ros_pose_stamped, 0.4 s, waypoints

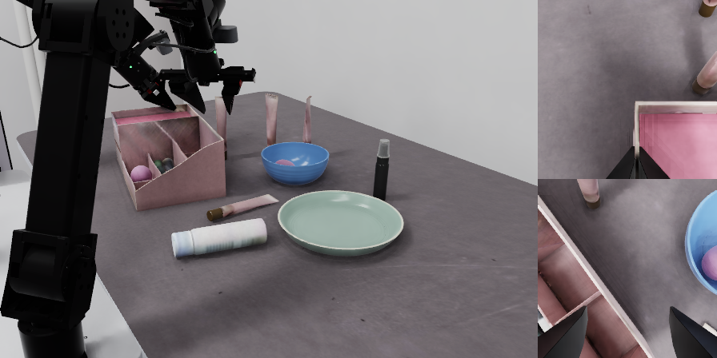R 379 10 156, 37 28 -89, 65 -76 4, 50. L 383 223 111, 63 -13 -77, -21 -98 0, 2. Camera -55 -793 415, 52 75 -40, 82 -57 0
right_pose: {position: {x: 0.3788, y: 0.0100, z: 0.1559}, orientation: {x: -0.908, y: -0.343, z: -0.231, w: 0.065}}
right_gripper: {position: 0.0497}
left_pose: {position: {x: 0.3832, y: 0.2234, z: 0.1106}, orientation: {x: 0.935, y: -0.099, z: 0.338, w: 0.036}}
left_gripper: {position: 0.0023}

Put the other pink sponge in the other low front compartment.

right_pose: {position: {x: 0.4783, y: -0.0549, z: 0.0821}, orientation: {x: -0.979, y: -0.103, z: -0.158, w: 0.081}}
right_gripper: {position: 0.0499}
left_pose: {position: {x: 0.3834, y: 0.2234, z: 0.1107}, orientation: {x: 0.935, y: -0.099, z: 0.339, w: 0.036}}
left_gripper: {position: 0.0000}
